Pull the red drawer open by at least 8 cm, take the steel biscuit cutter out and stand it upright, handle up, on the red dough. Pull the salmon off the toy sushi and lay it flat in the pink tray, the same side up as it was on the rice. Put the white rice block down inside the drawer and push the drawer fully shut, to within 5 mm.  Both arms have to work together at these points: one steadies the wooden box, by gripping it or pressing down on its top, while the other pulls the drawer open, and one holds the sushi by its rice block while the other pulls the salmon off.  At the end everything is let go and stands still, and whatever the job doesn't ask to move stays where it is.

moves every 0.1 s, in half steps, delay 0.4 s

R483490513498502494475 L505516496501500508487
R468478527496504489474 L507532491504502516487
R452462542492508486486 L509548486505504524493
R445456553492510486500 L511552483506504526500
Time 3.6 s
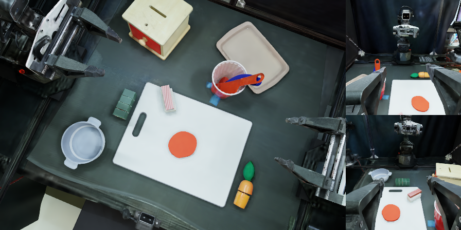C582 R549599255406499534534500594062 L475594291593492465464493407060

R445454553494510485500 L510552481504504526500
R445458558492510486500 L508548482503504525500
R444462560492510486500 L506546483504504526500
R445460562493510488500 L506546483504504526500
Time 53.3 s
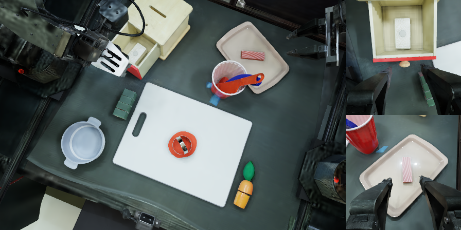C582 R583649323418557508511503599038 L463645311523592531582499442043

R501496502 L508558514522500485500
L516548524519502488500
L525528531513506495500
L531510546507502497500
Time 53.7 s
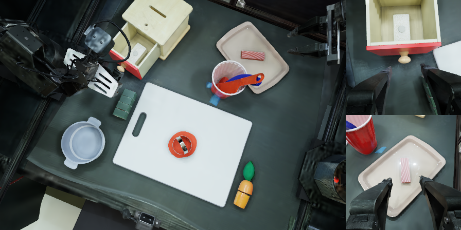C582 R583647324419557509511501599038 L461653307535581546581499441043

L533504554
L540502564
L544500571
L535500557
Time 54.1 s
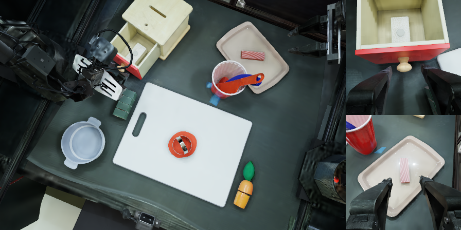C582 R583647324419557509512501599038 L464660310540575552580499440043

L533500552
L534498545
L536496544
L532494539
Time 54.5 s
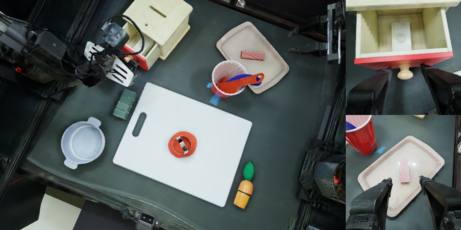C582 R583647324419557509512501599038 L470661320540575553580499440043

L523494526
L519494521
L521494520
L519496523
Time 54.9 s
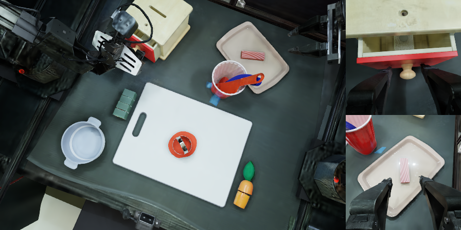C582 R583647324419557509512501599038 L475661328540575553580500440043

L519494521
L518494519
L518494519
L519494521
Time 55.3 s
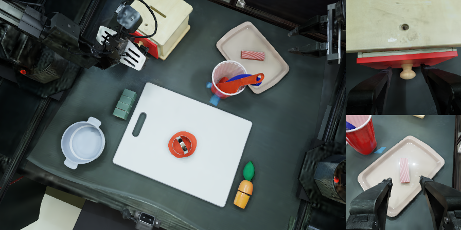C582 R583647324419557509512501599038 L477661331540575553580500440043

L515494516
L511494511
L507494508
L507494506
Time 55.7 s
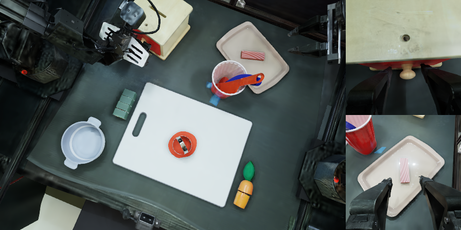C582 R583647324419557509512501599038 L479662333540575553580500440043

L507494506
L508494505
L507494506
L502498506
L502498506
L501498504
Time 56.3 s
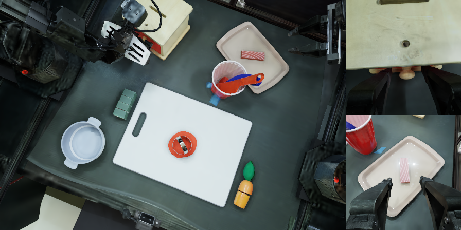C582 R583647324419557509512501599038 L480661334540575553580500440043

hold
hold
hold
L489486489
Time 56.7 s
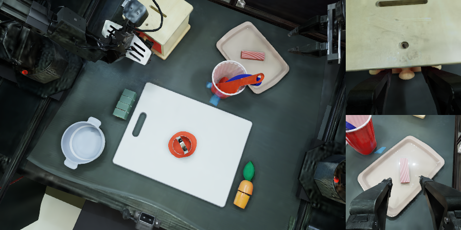C582 R583647324419557509512501599038 L481661334540574553580500440043

L482470477
L471448458
L465438436
L466440438
L470450445
L480472465
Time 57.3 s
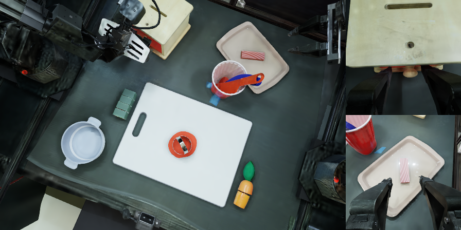C582 R583647324419557509512501599038 L479658334539574555582500442043

L491488478
L499500485
L500500489
L500500489
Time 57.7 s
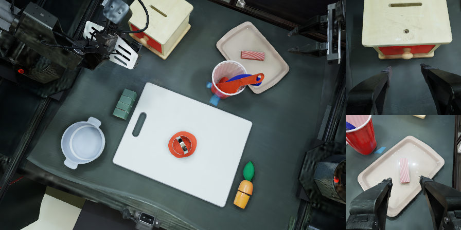C582 R583647324419557509512501599038 L473648326539574555582500442043

L502500489
L502500489
L502502493
L500502496
hold
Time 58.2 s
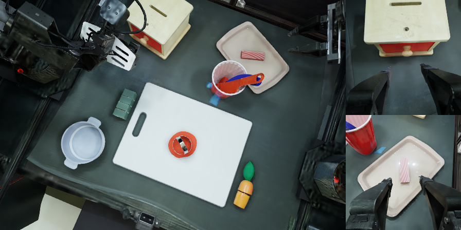C582 R583647324419557509512501599038 L472647325539574555582500442043

hold
hold
hold
hold
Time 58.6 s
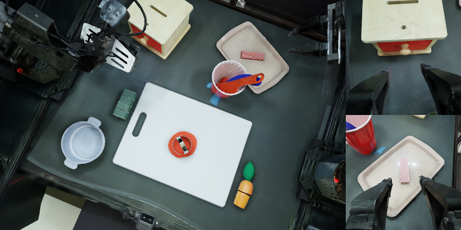C582 R583647324419557509512501599038 L473647324540574554581499441043

hold
hold
hold
hold
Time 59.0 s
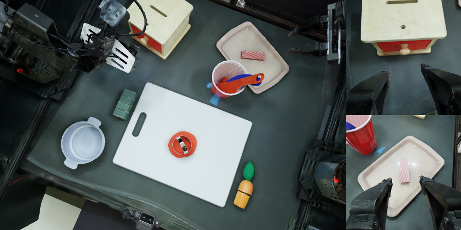C582 R583647324419557509512501599038 L473647324540574554581499441043

hold
hold
hold
hold
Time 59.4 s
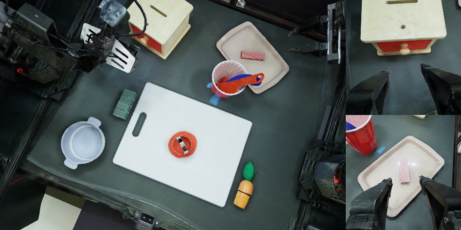C582 R583647324419557509512501599038 L473647324540574554580499441043

hold
hold
hold
hold
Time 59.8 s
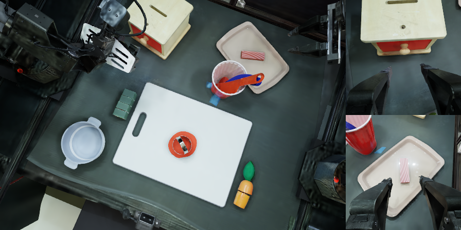C582 R583647324419557509512501599038 L473647324540574554580499441043

done
